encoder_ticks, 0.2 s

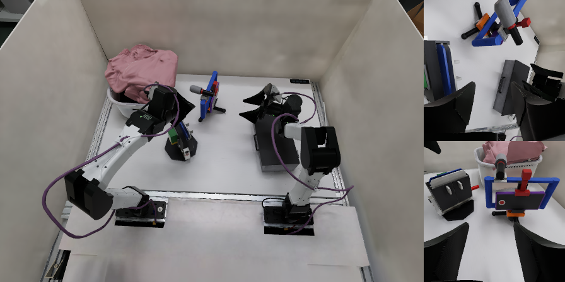R joints 5 107 55 62 -71 9, 407 -107 210, 24 97 6, 97 -24 1, 70. L joints -29 72 69 -33 -11 -66, 329 128 272, 79 -22 -58, 34 -63 70, 57. Camera -200 26 988, 49 0 -87, 4 -100 2
2102,3263,2669,2755,1241,2148,70,1720,2864,2830,1668,1922,1294,57

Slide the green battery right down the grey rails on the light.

2097,3262,2654,2777,1238,2171,70,1770,2771,2736,1711,2034,1491,68
